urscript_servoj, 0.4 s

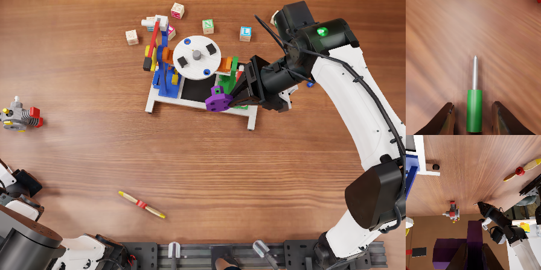R joints 16 106 99 -77 -47 104, 315 -27 231, -14 72 -68, -99 -12 8, 12. L joints 61 92 22 23 14 13, 195 526 16, 53 47 -71, 67 -74 1, 32. Camera 37 35 886, 30 0 -95, -1 -100 -1
servoj([0.2859, 1.8558, 1.7222, -1.3382, -0.8132, 1.8207]) # right
rq_move(222) # right
servoj([1.0673, 1.6131, 0.3882, 0.3970, 0.2375, 0.2287]) # left
rq_move(169) # left

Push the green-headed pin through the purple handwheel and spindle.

rq_move(255) # right
servoj([1.0653, 1.6138, 0.3900, 0.3956, 0.2336, 0.2234]) # left
rq_move(181) # left
